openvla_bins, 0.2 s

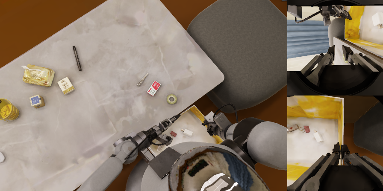R 310 137 1355, -19 -6 98, 78 -62 11, 5. L 153 97 1252, 78 -46 43, -24 41 88, 26. Camera 1300, 0 -25 -97

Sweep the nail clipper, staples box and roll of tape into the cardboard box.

142 118 131 128 128 128 0 110 100 134 127 126 119 68
